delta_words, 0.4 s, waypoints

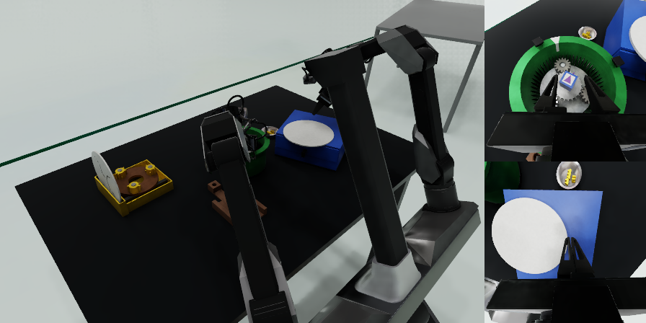R 254 561 1072, -44 89 15, 41 4 91, 0. L -1 598 935, 15 53 84, 99 -1 -17, 45. Camera 694, 0 59 81, 100 0 0

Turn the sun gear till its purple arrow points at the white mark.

R left 71 up 51 away 15 tipaway 8 ccw 7 tipleft 17 L left 6 down 1 away 1 cw 17 open 1
